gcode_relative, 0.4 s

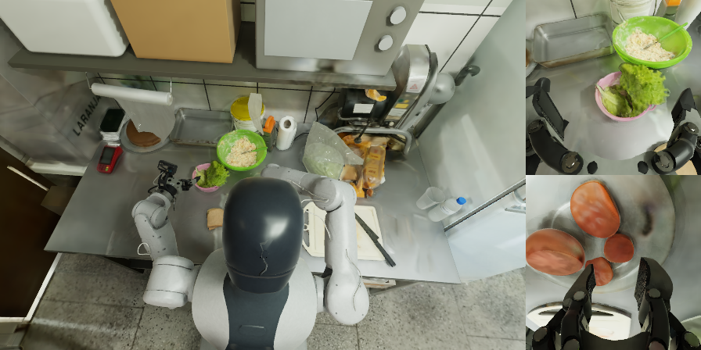R 438 -29 45, 0 0 -100, 100 -1 0, 48. L 457 344 255, 93 -27 -26, -28 -96 -2, 121. Camera -81 -15 1167, 51 3 -86, 7 -100 1

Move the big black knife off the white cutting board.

T1 G91 G1 X-29.3 Y-87.0 Z24.0 A-0.1 B0.3 C-9.6 S48.2
